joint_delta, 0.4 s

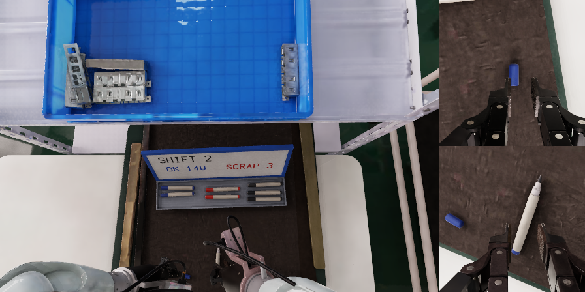R joints 75 -77 -78 81 -119 -66 140, 301 49 84, -1 34 -94, 25 -91 -34, 23. L joints -81 47 85 -81 92 62 -27, 256 159 79, -13 -33 -93, -99 13 9, 18. Camera 452 25 871, 22 6 -97, 5 -100 -5

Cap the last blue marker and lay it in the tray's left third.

R469494523499465495638501 L513505504495518481499499
